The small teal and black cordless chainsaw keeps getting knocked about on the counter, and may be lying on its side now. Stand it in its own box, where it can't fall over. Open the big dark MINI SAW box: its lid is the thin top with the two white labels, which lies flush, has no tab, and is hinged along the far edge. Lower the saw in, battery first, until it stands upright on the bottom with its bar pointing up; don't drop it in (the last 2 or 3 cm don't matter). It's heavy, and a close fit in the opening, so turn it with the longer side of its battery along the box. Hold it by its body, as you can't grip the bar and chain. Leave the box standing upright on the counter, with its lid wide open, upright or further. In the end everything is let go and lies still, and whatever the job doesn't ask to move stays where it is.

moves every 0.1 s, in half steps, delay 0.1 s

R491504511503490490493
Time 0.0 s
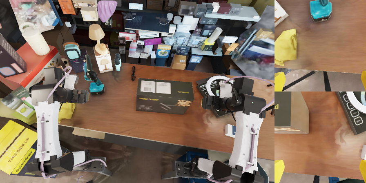C558 R602666338501588547600503494094 L427665346505588547600498493094

R484510520506478477493
R476512526509470469490
R476508520513468463493
R476504518515468461489
R475502516514468459492
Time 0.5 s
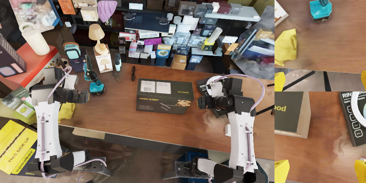C558 R597670344503586552599490510079 L427665346505588547600498493094

R476504518514468459489
R476506518514470457492
R473506516514470457489
R471506515516472456492
R469504513516472456488
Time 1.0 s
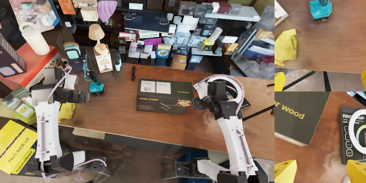C558 R589673350509578562589465530060 L427665346505588547600498493094

R469504511516474456491
R467504511518474456487
R465504509520476456491
R464506505520476456487
R462504503522478456491
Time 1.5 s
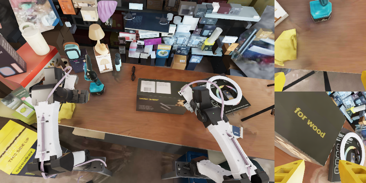C558 R578678354512565575567439542036 L427665346505588547600498493094

R462506501522480456486
R460506500524480456490
R459508494524482456485
R459510490524482454489
R457510486526484454489
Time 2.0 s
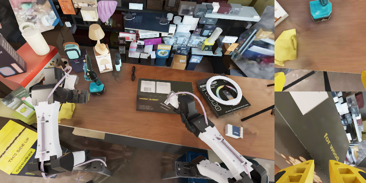C558 R566682355511550586544420541015 L427665346505588547600498493094

R456512482526486454494
R460516475524488456494
R468516475523492460500
R478516480517496464500
R484518481513500469500
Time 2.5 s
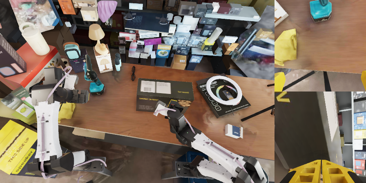C558 R554685352507531595520406529000 L427665346505588547600498493094

R488516483512502473500
R491514485510502477500
R495510486508502481500
R495508488507502485500
R495506488507502487500
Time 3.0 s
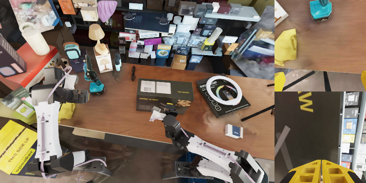C558 R550689349507522597506402521000 L427665346505588547600498493094

R493506489507502487500
R493508489507500487500
R495506490503502490500
R499504494501502492500
R502498496
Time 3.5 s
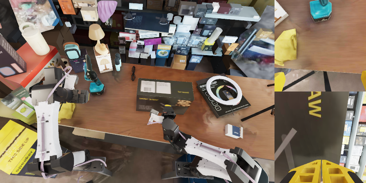C558 R548690348507518598501402518000 L427665346505588547600498493094

R504498496
R502498496
R502496496
R502496498
hold
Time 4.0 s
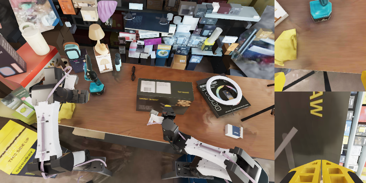C558 R548690348508518598499402518000 L427665346505588547600498493094

hold
hold
hold
R505494516
R511490531500502500500
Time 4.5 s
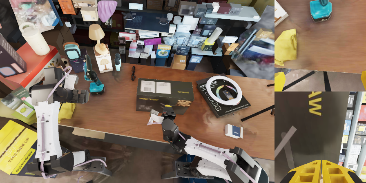C558 R548690348508517598500402517000 L427665346505588547600498493094

R509492529
R505486534
R499474536503496506500
R499470538503496506500
R493468533505496508500
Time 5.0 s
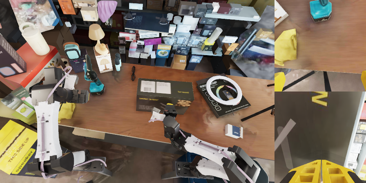C558 R552692352512519597497402519000 L427665346505588547600498493094

R489470531505496508500
R489474531505496506500
R491472529505496506500
R490472527505496506500
R491470529505496508500
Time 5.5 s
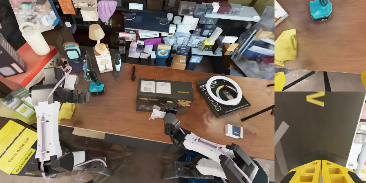C558 R552691355511519597498402520000 L427665346505588547600498493094

R491472529505496508500
R491472531505496508500
R490472525505496506500
R492472523505496506500
R492472521505496506500
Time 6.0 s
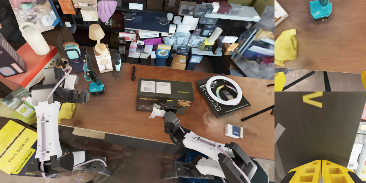C558 R552691357511519597497402520000 L427665346505588547600498493094

R492472521505496506500
R492472521505496506500
R492472521505496508500
R492472521505496508500
R492472521505496508500
R492472521505496508514
R492470521505496508512
R492470521505498508519
R493468517507498507511
R495474510505498506518
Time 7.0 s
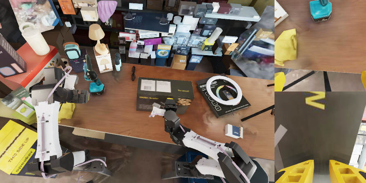C558 R552690358510519598498402519020 L427665346505588547600498493094

R498486504502500502513
R498488502502500502517
R502494500500500500512
R502496498500500500517
R502498498500500498512
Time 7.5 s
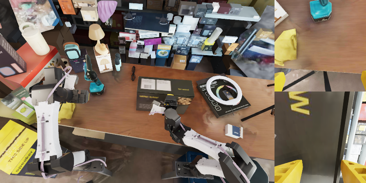C558 R551687360509517598501402517050 L427665346505588547600498493094

R502498496500500498518
R503498494498500498513
R503498494498500498517
R503496492498500498512
R503498492500502498517
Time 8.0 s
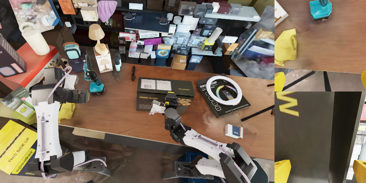C558 R551686360508518598500402518082 L427665346505588547600498493094

R503498494500502500512
R501502492498502498506
R501506490
R501504488
R501502486
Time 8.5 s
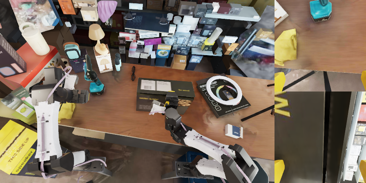C558 R551685359508518598500402518094 L427665346505588547600498493094

R502500482
R504496480
R504494476
R502496472
R502500474
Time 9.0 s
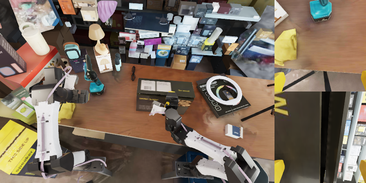C558 R551684358508518598499402518094 L427665346505588547600498493094

R504502480
R507506483
R507508485
R507508485
R505508486
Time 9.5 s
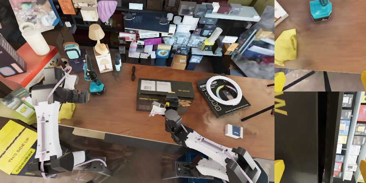C558 R550683356508517598500402517094 L427665346505588547600498493094

R505508488
R505512492
R506514495
R504514496
R502514496
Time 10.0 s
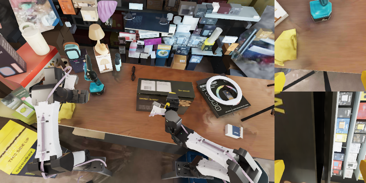C558 R551682355510517598501401517094 L427665346505588547600498493094

R502512498
R500508498
R500504500
hold
hold
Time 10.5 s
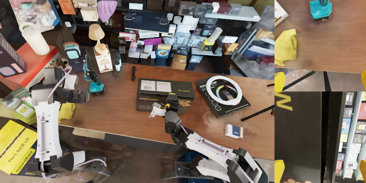C558 R551684355510518598500402518094 L427665346505588547600498493094

hold
R500470502
R501440506
R497428508504498504500
R494404519511498511500
R494410525509498507500
R495430533507498507500
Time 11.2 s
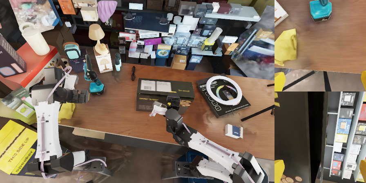C558 R551677355510520597498402521094 L427665346505588547600498493094

R497446538507498505500
R496460547
R495460553
R493442561
R498426568
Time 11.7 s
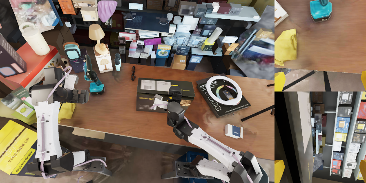C558 R552671361511520597500402520094 L427665346505588547600498493094

R499416578506496503500
R499414582506496503500
R496434569504494502500
R497452575504494500500
R497460585504494500500
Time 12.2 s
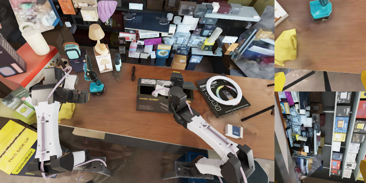C558 R554661374512519597501402519094 L427665346505588547600498493094

R499468582504494498500
R499478584504494498500
R500482590504494500500
R499482574504494500500
R500494572504494500500
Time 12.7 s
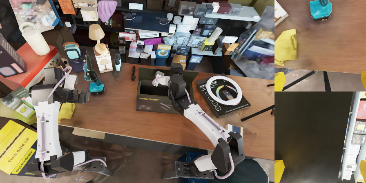C558 R555660389512520597501402520094 L427665346505588547600498493094

R499496576504494500500
R497486532504494500500
R492476481504494500500
R491462441506496499500
R493464442506496499500
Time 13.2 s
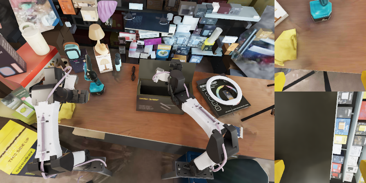C558 R555661394511520597501402520094 L427665346505588547600498493094

R493466438
R498478432
R495482420
R499478440
R522472454497508510500
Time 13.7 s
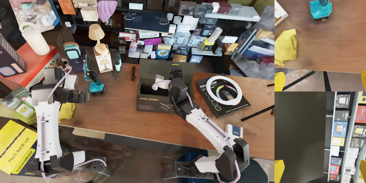C558 R552656380507519598500402519094 L427665346505588547600498493094

R543478462487512517500
R558472471485514529500
R565444482490518543500
R569432490494522551500
R563436488495520555500
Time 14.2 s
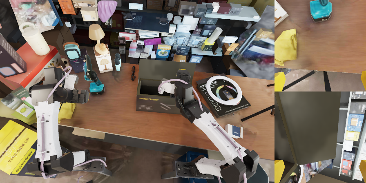C558 R562658371514537592509407536094 L427665346505588547600498493094

R553450487495518553500 L499504530512500499500
R545454488496518551500 L497508560526500498500
R529458491500512542500 L499514556522500496500
R529462489500514540500 L505518552523500492500
R535468485496516541500 L507516562531500489500
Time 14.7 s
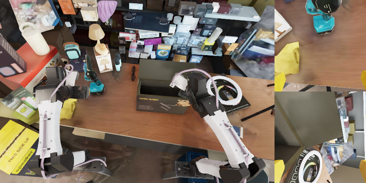C558 R574655367517552584538418543094 L425667358504580560600501493094

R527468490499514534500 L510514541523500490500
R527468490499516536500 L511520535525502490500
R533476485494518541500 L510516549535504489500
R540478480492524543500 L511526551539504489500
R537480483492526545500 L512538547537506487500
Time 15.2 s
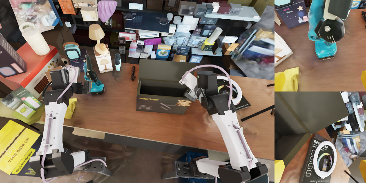C558 R584654360518563576559432543094 L425671374506561579600501492094

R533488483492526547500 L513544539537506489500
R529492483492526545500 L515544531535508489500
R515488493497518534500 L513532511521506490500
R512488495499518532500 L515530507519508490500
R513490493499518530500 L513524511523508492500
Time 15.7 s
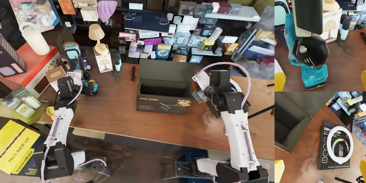C558 R590655355516572567578448536094 L426678382510540591599500489094

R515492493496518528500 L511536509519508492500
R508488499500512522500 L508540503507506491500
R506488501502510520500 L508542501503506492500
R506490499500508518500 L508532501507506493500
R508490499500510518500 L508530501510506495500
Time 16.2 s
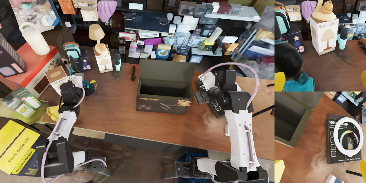C558 R593656351514577562587460530094 L427681385513525596599500486094

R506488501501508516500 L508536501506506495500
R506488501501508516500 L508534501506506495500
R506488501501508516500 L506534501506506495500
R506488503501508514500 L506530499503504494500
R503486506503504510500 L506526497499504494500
